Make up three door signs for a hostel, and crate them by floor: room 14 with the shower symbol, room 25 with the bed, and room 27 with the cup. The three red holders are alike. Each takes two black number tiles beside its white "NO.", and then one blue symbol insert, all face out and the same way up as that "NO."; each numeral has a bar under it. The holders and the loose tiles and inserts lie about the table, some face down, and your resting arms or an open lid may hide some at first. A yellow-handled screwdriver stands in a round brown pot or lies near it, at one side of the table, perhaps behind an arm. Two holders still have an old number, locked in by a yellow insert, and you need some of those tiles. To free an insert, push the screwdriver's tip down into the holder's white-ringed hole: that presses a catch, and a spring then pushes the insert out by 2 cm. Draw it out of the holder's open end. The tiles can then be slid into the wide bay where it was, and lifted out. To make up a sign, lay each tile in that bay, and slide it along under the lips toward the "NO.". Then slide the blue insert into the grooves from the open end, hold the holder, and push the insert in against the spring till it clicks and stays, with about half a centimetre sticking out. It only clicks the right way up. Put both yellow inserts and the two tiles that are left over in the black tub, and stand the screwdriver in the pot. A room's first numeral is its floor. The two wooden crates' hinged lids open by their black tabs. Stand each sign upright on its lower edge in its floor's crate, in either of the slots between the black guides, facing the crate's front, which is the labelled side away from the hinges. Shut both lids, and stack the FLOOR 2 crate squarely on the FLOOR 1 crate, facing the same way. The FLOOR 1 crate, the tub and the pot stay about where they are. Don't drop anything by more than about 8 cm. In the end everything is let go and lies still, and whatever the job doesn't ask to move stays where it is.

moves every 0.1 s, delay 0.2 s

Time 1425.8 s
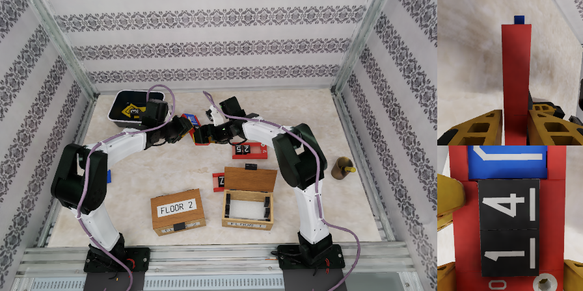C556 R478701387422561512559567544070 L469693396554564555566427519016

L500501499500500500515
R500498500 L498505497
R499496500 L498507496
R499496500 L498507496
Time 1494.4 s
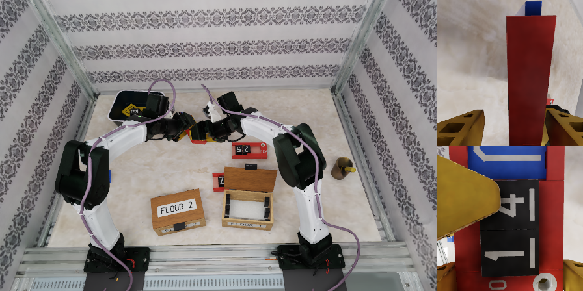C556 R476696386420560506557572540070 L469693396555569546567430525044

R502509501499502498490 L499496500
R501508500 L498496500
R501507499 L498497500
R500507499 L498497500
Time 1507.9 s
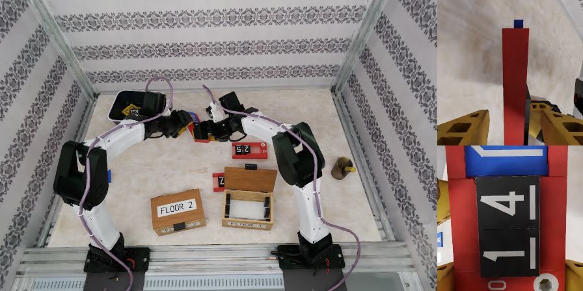C556 R478699388423563509561569539070 L468690398555567549567429523037

R499498497 L486496487496500502500
R499498497 L479488482496499502500
R499499497 L477483479497500502500
R499500498 L475485480498500502500
R499501498 L478494482497500503500
L485501484497500503508
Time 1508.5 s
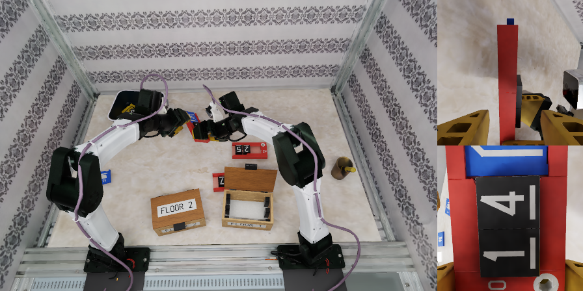C556 R477698388422562508560570539070 L465683395554567551566429523036

L490504485498500504508
L491504487499500504500
L494508492499500504500
R501502500 L495512496499500504500
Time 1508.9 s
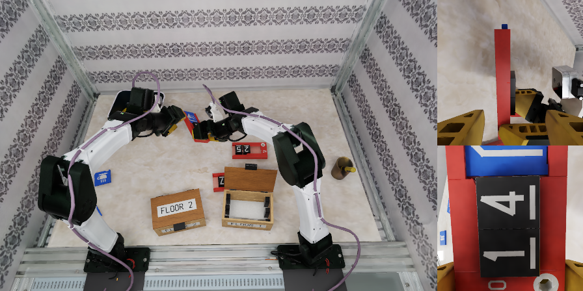C556 R477698388422562507559570539070 L462678392554566552566428523044

L496518498498500504500
R501502500 L498520500498500503500
L499520501498500503500
L499518501498500503500
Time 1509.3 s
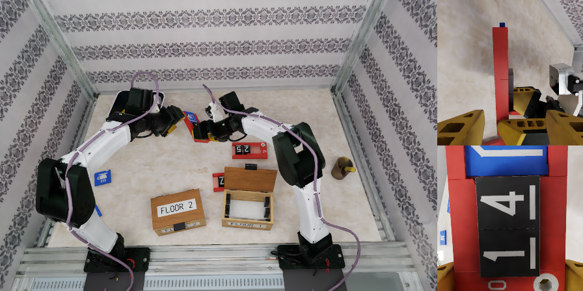C556 R477698388422562507559570539070 L462677391554566553566428522044

L499518501498500503500
L498518501498500503500
L498518501498500503500
L498518501498500503500
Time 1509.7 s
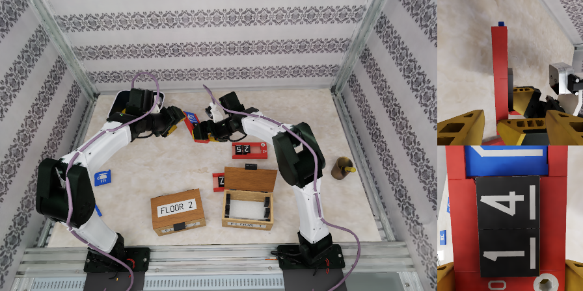C556 R477698387422562507559570539070 L462678391554565553566428522044

L498518501497500503500
L498517501497500503500
L498514501498500503500
L498508500
L499502500
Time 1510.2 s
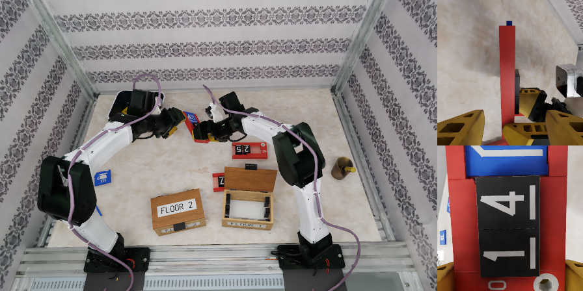C556 R477698387422562507559570539070 L462682391553568551567430524044

hold
hold
L506502505501501498500
L511505510502501497500
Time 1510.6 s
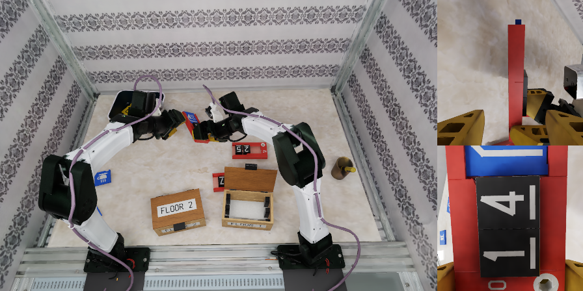C556 R477698387422562507559570539070 L461682391552568551568431523044

L514510512501501497500
L513511511
L510508509
L508504508500499497500
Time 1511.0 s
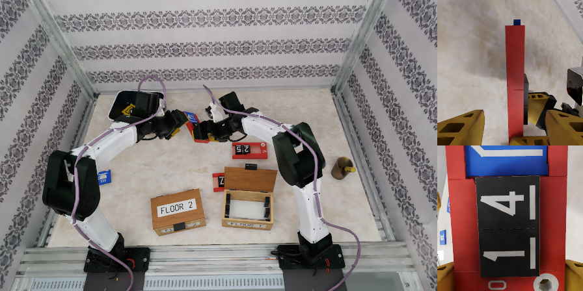C556 R477698387422562507559571539070 L464686394553568551568430522044

L506501507500499497500
L505501506499499497500
L505502505499498497500
L506501506499498498500
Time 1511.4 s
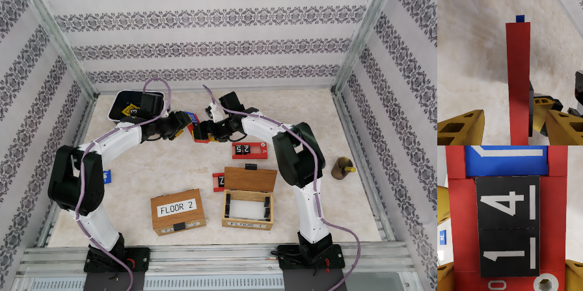C556 R477698387422562507559571539070 L466689395554568550569430521044

L507502506
L506501505
L503498505499498497500
L502494505500498497500
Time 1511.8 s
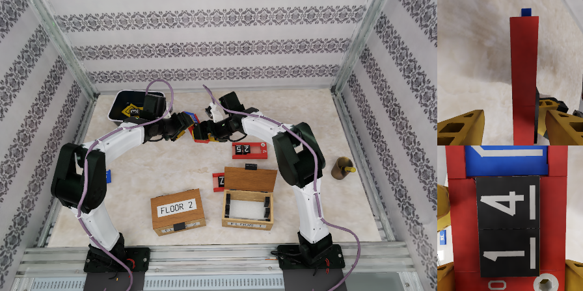C556 R477698387422562507559571539070 L468692395554568549569430521044

L501494505500498497500
L501494505500498498500
L501495504499498498500
L500495504
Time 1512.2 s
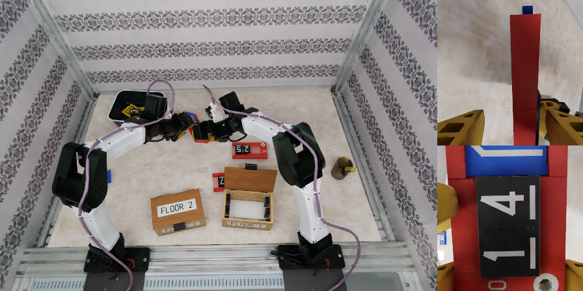C556 R477698387422562507559571539070 L468692396554568550569430521044

L501494504
L500494504
L500496502
hold
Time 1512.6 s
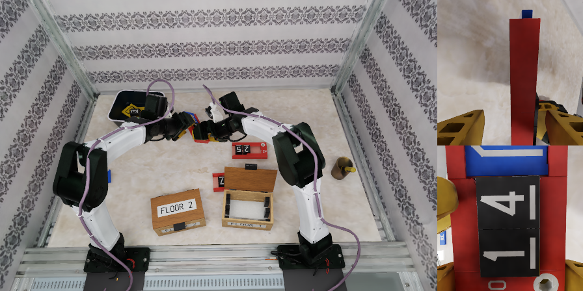C556 R477698387422562507559571539070 L468691397554567550567429522044

L498502499
L498502499
L499502499
L499502498
L499501499
hold
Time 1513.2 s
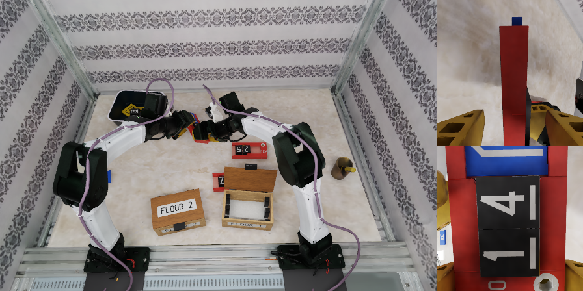C556 R477698387422562507559571539070 L468690397554567551567429522044

hold
hold
hold
L500500500500500500464
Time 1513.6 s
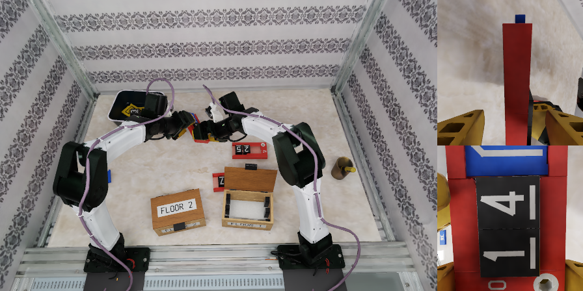C556 R477698387422562507559571539070 L468691397554567550567429523044

L500500500501500500464
L500500500501500500481
L500500500500500500493
L500500500500500500493
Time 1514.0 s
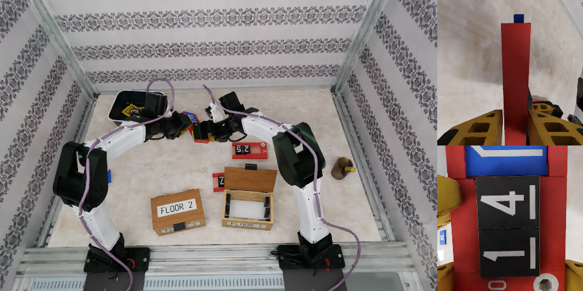C556 R477698387422562507559571539070 L468691397554567550567429523016

L500500500500500500493
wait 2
R499500500500500500522
R500500500500500500522
R500500500500500500515
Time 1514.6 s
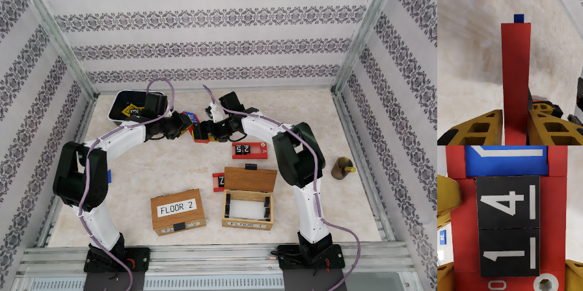C556 R477698388422562507559570539076 L468691397554568550567429523016

L501497501
R501502499 L501495502
R501502499 L501495502
R510498496498500499500 L501495502
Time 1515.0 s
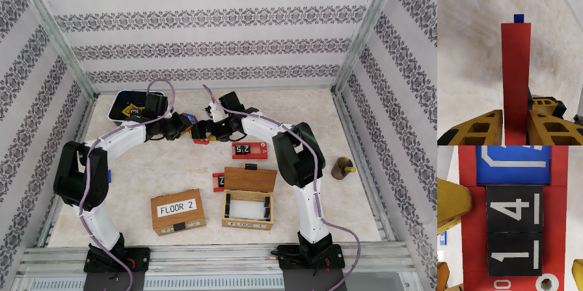C556 R477698388421561508558570540091 L468692396553569549568430524016

R518495493497499498500 L502495501
R527488491496499498500 L502496501
R533484491496500497500 L501496501
R533484490496501497500 L501496502
R524491488495500497500 L501496502
R518496489495501497500 L501496501
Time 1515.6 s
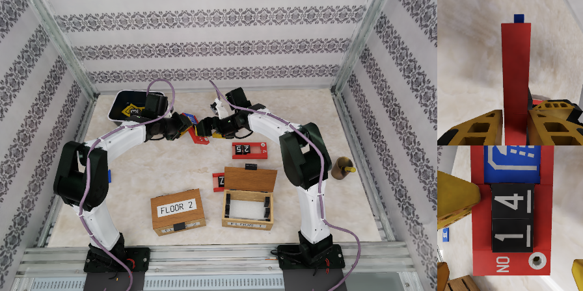C556 R483693388421561509558570541091 L468692396554569549568430524016

R514500492495502497500 L501497501
R514500495495503497500 L501497500
R509502495496502497500 L500498500
R504505494496501497500
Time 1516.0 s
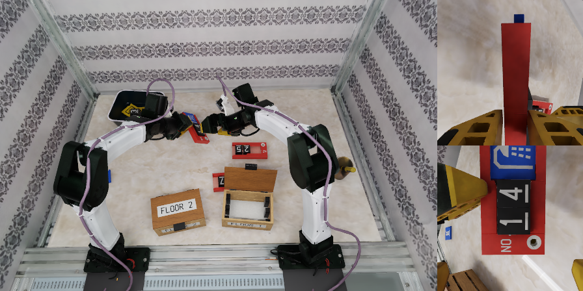C556 R488688388421561510559570541091 L468691397554568550567430523016

R499508494496501497500
R497510494496501498500
R496511495496501498500
R495512495496501498500
R495511495496501498500
R496511496496501498500
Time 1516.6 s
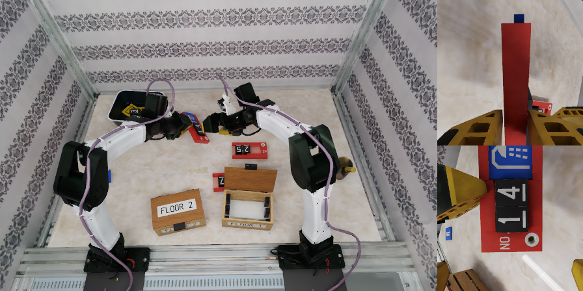C556 R488688388421561510559570540091 L468691397554568550567430523016

R498511497496501498500
R498511498497501498500
R498511497497501498500
R498511497497501498500
R499511498497501498500
R500510499497501498500
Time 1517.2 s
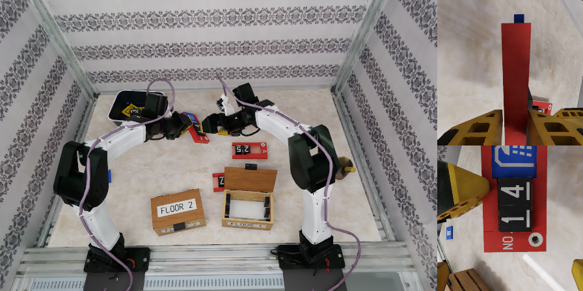C556 R487688387421561509559570540091 L468691397554568550567430523016

R501508501498501498500
R501508501498501498500
R501508501
R501508501
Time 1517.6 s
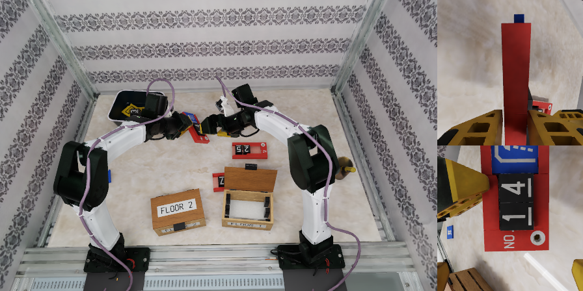C556 R487689386422561509559570539091 L468691397554568550567430523016

R501507500
R500504500
hold
hold
